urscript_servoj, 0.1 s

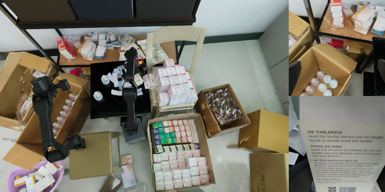R joints -16 122 103 -83 7 -33, 339 -305 478, -24 -6 -97, 30 -95 -1, 58. L joints 0 70 75 -45 0 1, 354 184 684, 76 0 -65, -1 -100 -1, 86. Camera -170 -222 1656, 30 -8 -95, -27 -96 0
servoj([-0.2831, 2.1357, 1.7965, -1.4509, 0.1234, -0.5699]) # right
rq_move(84) # right
servoj([-0.0032, 1.2278, 1.3043, -0.7838, 0.0044, 0.0099]) # left
rq_move(0) # left

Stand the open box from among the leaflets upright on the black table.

servoj([-0.3153, 2.0182, 1.6913, -1.3434, 0.0486, -0.6161]) # right
rq_move(94) # right
